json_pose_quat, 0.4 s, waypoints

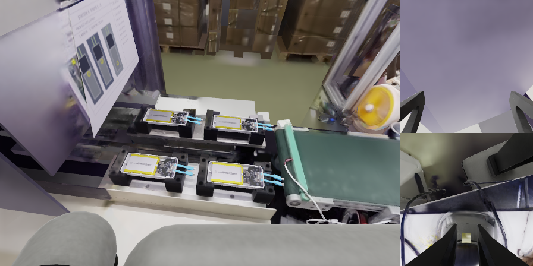R -1 -284 141, -32 13 -94, 40 92 -1, 21. L 162 463 503, 91 25 -32, -34 3 -94, 89. Base. Camera 62 59 676, 69 -1 -72, 0 -100 1
{"right": {"position": [-0.001, -0.284, 0.141], "rotation": [0.172, -0.199, -0.964, -0.032], "gripper": 0.021}, "left": {"position": [0.162, 0.463, 0.503], "rotation": [0.484, -0.617, 0.529, -0.326], "gripper": 0.089}, "base": [0.000, 0.000, 0.000]}

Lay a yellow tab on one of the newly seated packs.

{"right": {"position": [-0.004, -0.283, 0.139], "rotation": [0.173, -0.200, -0.964, -0.031], "gripper": 0.003}, "base": [0.000, 0.000, 0.001]}
